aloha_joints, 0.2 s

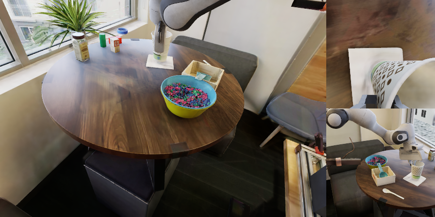R joints -2 58 -6 -66 -18 130 25, 780 -126 103, 10 -33 -94, 42 -84 34, 7. Camera 450 505 373, 30 -69 -66, -86 -49 12
[-0.037, 1.014, -0.103, -1.150, -0.318, 2.268, 0.441, 0.09]

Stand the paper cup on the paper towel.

[-0.059, 1.038, -0.081, -1.123, -0.290, 2.284, 0.430, 0.11]
